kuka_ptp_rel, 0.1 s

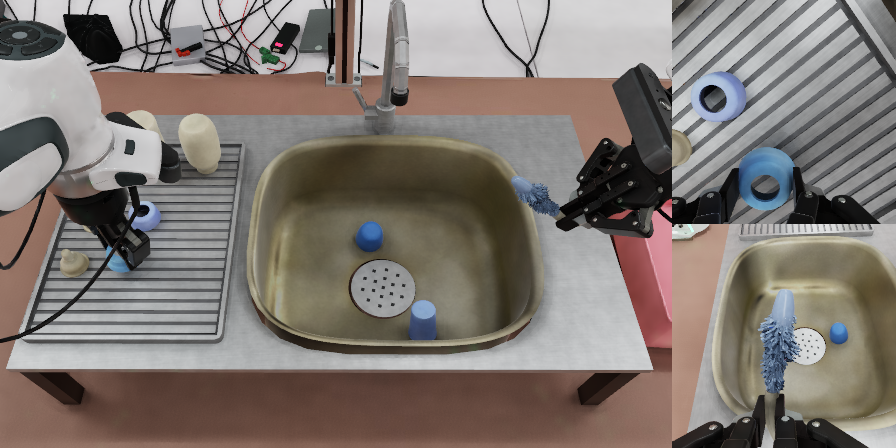R joints 14 -23 4 -143 43 122 -95, 390 -268 317, -1 57 -82, 100 1 0, 12. L joints -17 -10 -14 -139 1 126 7, 394 311 215, 0 6 -100, -61 -79 -4, 47. Camera -1 7 873, 56 1 -83, 2 -100 0

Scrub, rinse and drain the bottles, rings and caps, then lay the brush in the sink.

R: GRIP(0.0)
L: PTP_REL {A1 0.01, A2 0.31, A3 -0.06, A4 -0.23, A5 0.17, A6 0.57, A7 -0.15}
L: GRIP(7.9)
